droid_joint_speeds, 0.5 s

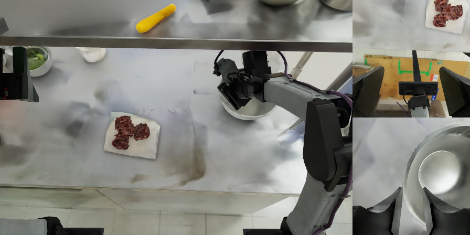R joints 10 114 73 -17 -14 -35, 450 -203 144, 48 32 -81, 71 -69 15, 31. L joints 11 87 110 -86 6 9, 281 343 418, 46 -1 -89, 1 -100 2, 87. Camera -4 -19 843, 48 1 -88, 0 -100 -1

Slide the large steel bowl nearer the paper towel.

[0.00, 0.00, -0.01, 0.01, 0.00, 0.00, 0.65, 0.00, 0.00, 0.00, 0.00, 0.00, 0.00, 0.00]
